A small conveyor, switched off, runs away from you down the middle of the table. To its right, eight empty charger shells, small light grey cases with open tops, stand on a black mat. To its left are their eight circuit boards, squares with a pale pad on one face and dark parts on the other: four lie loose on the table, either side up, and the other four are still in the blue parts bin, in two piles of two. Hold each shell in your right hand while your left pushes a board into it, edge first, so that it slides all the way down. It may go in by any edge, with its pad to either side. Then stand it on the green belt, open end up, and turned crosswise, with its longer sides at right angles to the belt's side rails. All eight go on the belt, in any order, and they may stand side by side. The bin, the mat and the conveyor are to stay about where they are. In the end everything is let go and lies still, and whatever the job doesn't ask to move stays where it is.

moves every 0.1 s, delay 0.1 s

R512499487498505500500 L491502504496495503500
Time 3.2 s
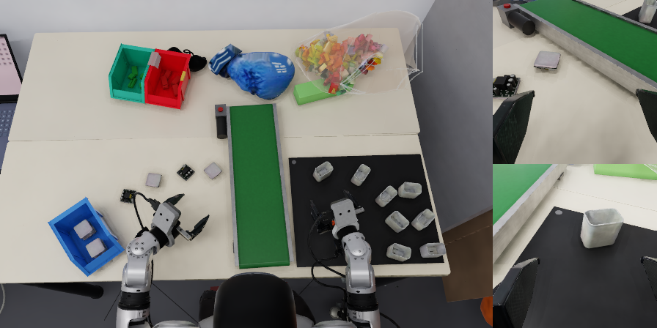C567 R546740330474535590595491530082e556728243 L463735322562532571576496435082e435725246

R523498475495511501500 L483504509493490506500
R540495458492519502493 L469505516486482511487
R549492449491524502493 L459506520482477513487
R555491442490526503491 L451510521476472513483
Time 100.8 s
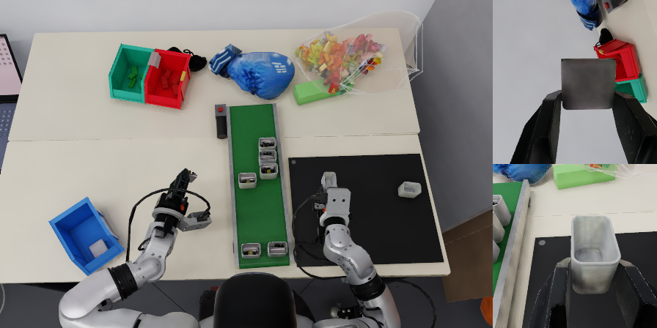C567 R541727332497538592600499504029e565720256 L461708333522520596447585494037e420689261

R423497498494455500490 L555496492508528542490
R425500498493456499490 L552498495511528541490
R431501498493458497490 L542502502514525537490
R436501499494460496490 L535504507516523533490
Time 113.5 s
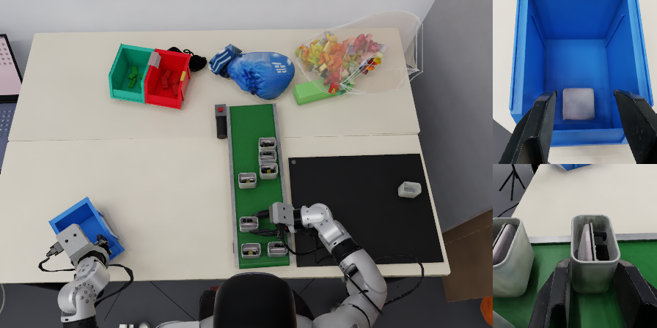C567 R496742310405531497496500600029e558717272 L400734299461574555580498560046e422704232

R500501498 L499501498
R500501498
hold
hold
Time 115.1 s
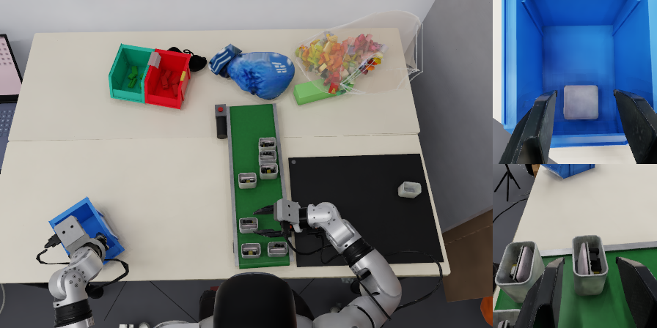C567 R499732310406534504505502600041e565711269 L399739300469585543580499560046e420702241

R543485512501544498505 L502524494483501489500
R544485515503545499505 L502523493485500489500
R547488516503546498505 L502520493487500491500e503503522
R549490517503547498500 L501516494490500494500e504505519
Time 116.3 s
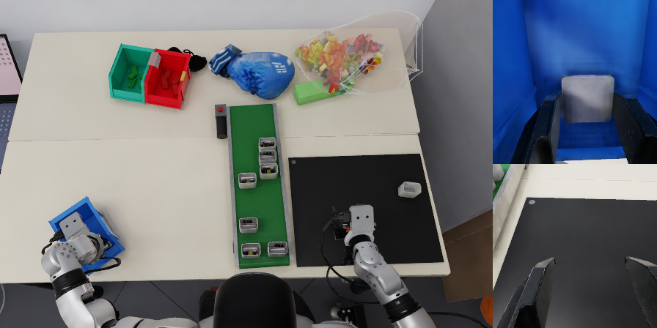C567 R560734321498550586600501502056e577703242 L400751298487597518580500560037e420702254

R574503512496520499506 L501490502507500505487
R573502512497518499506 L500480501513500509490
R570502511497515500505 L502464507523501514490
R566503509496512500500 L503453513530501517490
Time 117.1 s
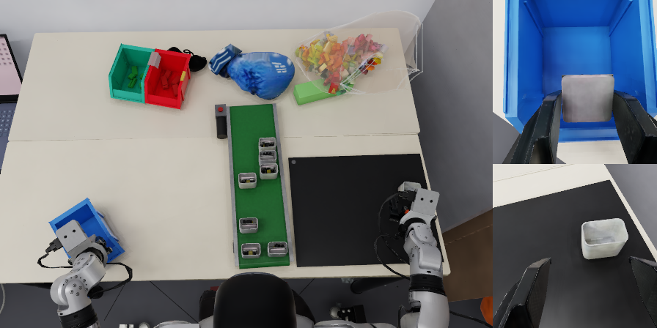C567 R598739328519559579597503474063e577701250 L400735299464579551581498559037e422708238

R510497498500502497500 L497495500
R508494501501502497500 L499498499
R508493501502502497500
R507493501502501497500
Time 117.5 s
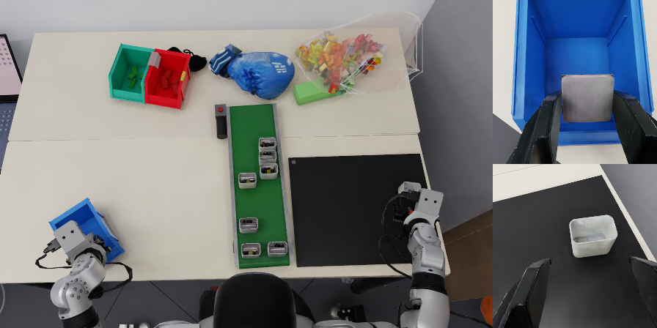C567 R598739327520560578597502474063e577701251 L400734299463577552581499559037e423709238

R506494501
R504495501
R503496501
R501497501
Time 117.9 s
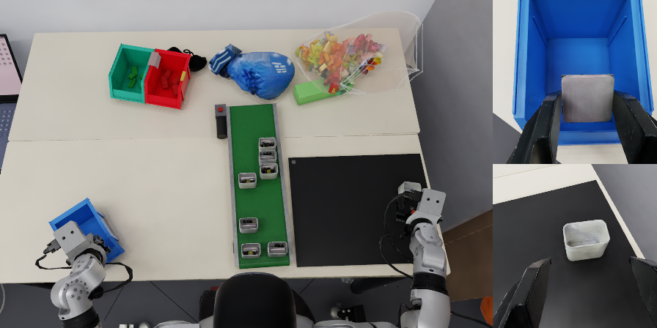C567 R600738327521558578596500473063e577700251 L400734299463577552580499559037e423710238

hold
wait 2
R500505504 L502492502502503504490
R501509508 L504484503504507507490
R502518512 L510478505506515513490
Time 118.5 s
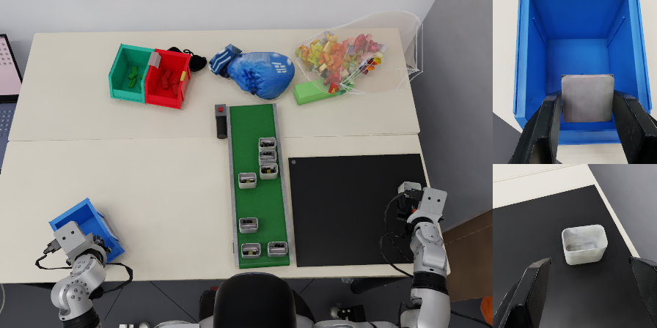C567 R600738329522557579596500473063e576701253 L400732299462575554582501557037e423710237

R503526512 L515476507507522517490
R504527512 L519476509508527523490
R505525510497499499500 L520478510508530526490e502492478
R504521507497499499500 L521480510508530527490e502486472
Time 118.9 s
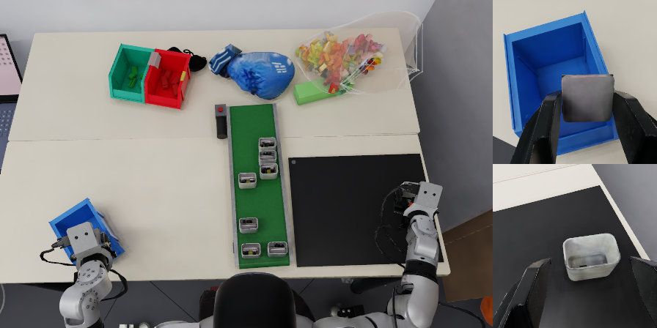C567 R601745335521557580596501473063e573705260 L407725301465562570594517531037e424709232

R503518505 L523479513510531528490
R501515503 L527479516512531528490
R499512503 L528480516512531528490
R498509502 L529483515513530528490
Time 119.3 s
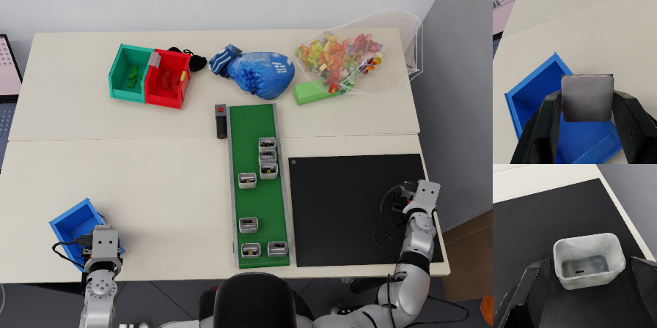C567 R603749336522558579596500473063e571706265 L414719305476544587589546501037e425704223

R497507502 L529485513514530529490
R496505502499498500489 L530487512515529529490
R495504502499498500489 L529489511515528529490
R494504502499498500474 L531491510515527529490
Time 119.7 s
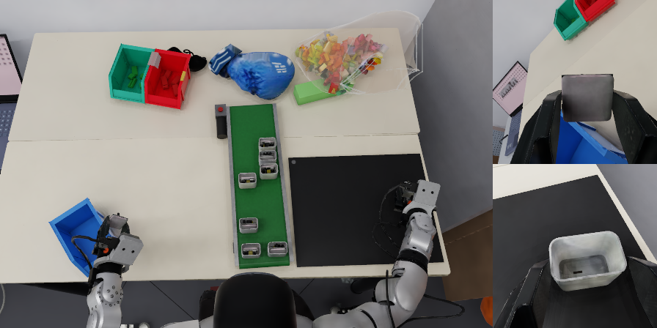C567 R603749336522558579596500473056e570707266 L423714309494525597569571486037e426702220

R494504502499498500479 L532493510515526530490
R495504501499499500485 L533493510516525529490
R495504501499499501485 L532495509516525529490
R495490499501499501485 L532497509517524529490
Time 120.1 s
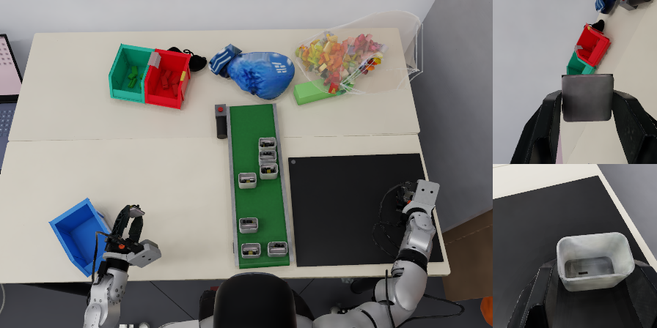C567 R603749337522557579596499473047e570706266 L434710313519507598534593487037e424702224

R495476496504499500490 L533498509517523529490
R482459495509494499490 L533500509518523528490
R472441499514490498490 L533501508518522528490
R446449503513479499490 L532503508518522527490
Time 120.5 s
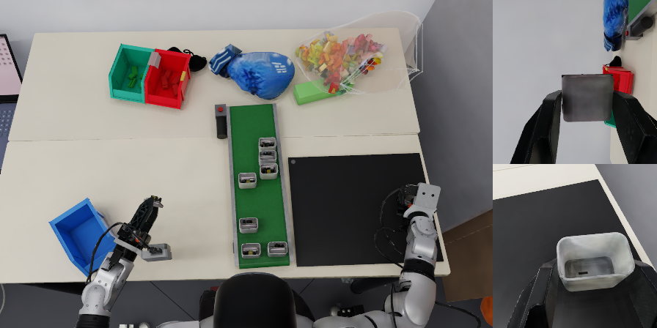C567 R600741333519554582598497479047e574704258 L447707318549496587493599509037e421703235

R429461505512472500490 L532504509518522527490
R420473504510467500490 L532506509519521527490
R420477502509466500490 L531508509519521527490
R421481501506466499490 L531509509520521526490
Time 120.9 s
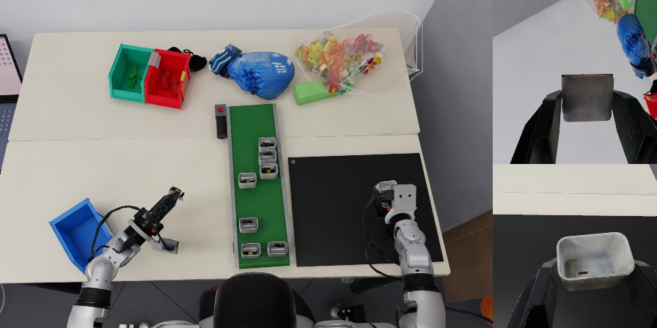C567 R577733333492547588599499510047e577701251 L458706321570494571471589536037e420703246

R422486498502466497490 L530510509521521526490
R423489497499466495490 L530510508522521523490
R424492495496466493490e494502525 L530510508524522522490
R425496493494467491490e490503533 L530509508526522519490
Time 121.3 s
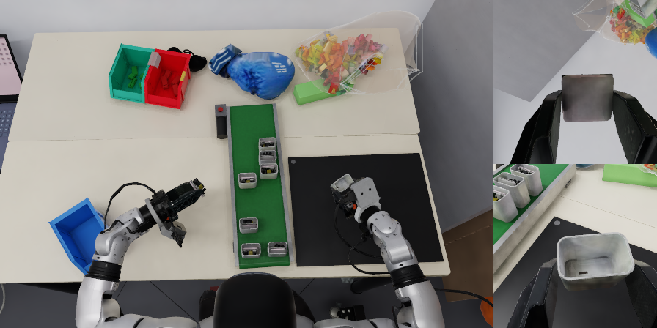C567 R545727333453546575583495555047e575700257 L472707325589500545463559572037e424704261

R426498492492467490490 L530509508528522516490
R428500492492468488490 L530508507530522513490
R429502492492468486490 L530506507532522510490
R434504493492469485490 L526505505529520506490
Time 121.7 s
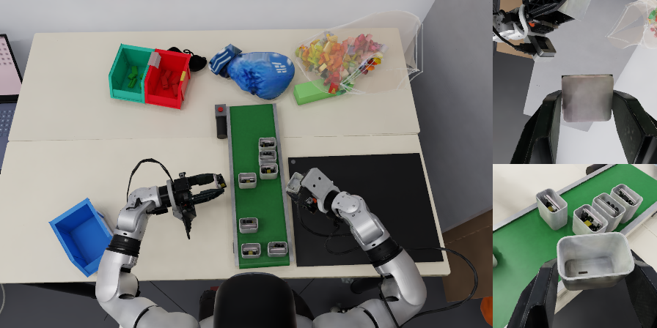C567 R519724331433555550556492583047e569700271 L482708327597502523478529593037e430705272

R438504495493471484490 L523506503526517503490
R451504497495477486490 L518506502519513501490
R463503499497482488490 L514502502516509500490
R483502501499491493490 L506499502510505500490
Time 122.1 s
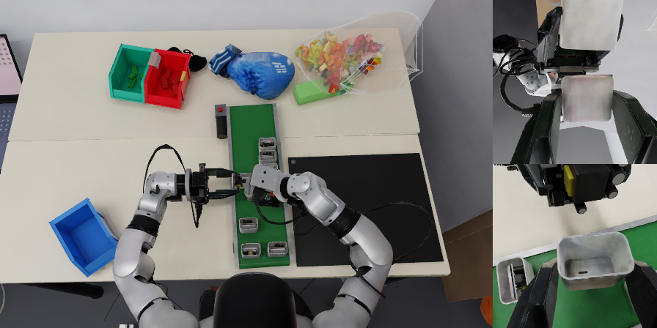C567 R494725328432571518518493598047e555695287 L491711327600502501499500600037e437704281

R494499503500497497490 L502497502506502500490
R499497503 L501495502503500500490
R498494503 L502494502
R498493503 L503494502
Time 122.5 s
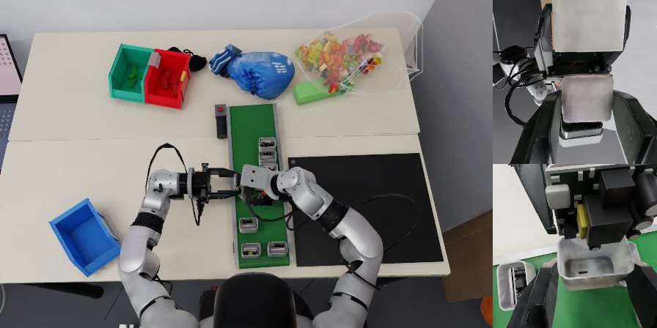C567 R493727328434574515515493599047e551694289 L491711327600502500500496600037e439704282

R498493503 L502495502
R498494503 L501496502
R498495502 L501497501
R499497501 L501498501
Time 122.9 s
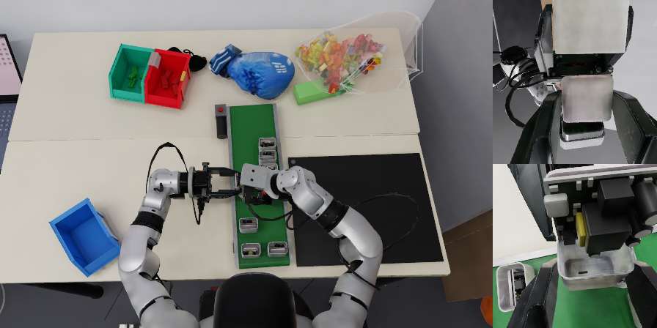C567 R493725329434573516515493599047e551694289 L492710328600502500500495600037e439703283

hold
hold
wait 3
L499503501
L499507502
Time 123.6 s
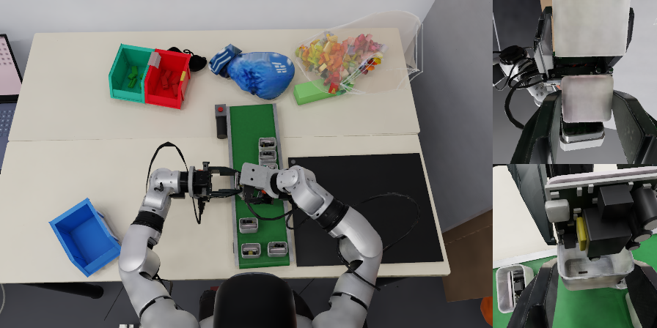C567 R493725329433573516515492599047e551694289 L492710328600501500500495600037e440703283

L499510502
L500511501
L499510500
L498510500
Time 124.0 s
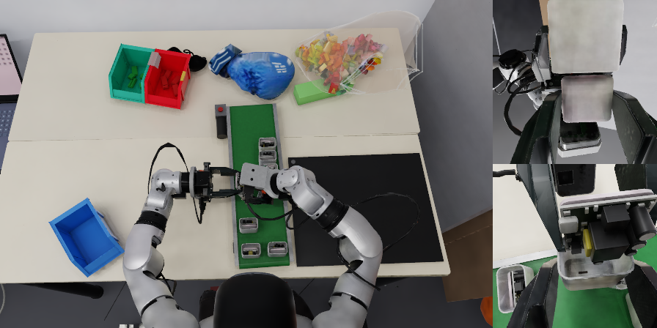C567 R493725329433573516515492599047e551694289 L492713329600501500500494600037e442704284

L498510500e503497503
L498510500e503496503
L498507499
L498505499
